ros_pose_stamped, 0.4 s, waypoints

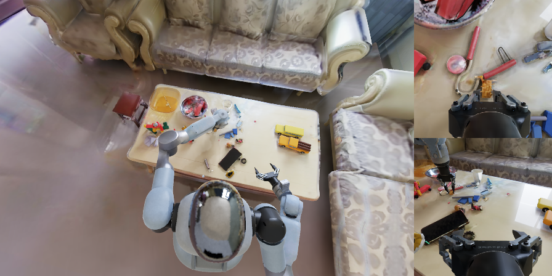R 303 -313 145, 79 25 -56, 30 -95 -1, 103. L 602 -7 17, 17 8 -98, 41 -91 0, 28. Camera 44 23 1186, 38 2 -92, 5 -100 0
right_pose: {position: {x: 0.3033, y: -0.3130, z: 0.1448}, orientation: {x: -0.874, y: -0.134, z: -0.462, w: 0.075}}
right_gripper: {position: 0.1034}
left_pose: {position: {x: 0.6015, y: -0.0065, z: 0.0167}, orientation: {x: -0.973, y: -0.209, z: -0.094, w: 0.019}}
left_gripper: {position: 0.0276}

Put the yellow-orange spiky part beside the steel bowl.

left_pose: {position: {x: 0.6008, y: -0.0060, z: 0.0244}, orientation: {x: -0.973, y: -0.209, z: -0.094, w: 0.018}}
left_gripper: {position: 0.0189}
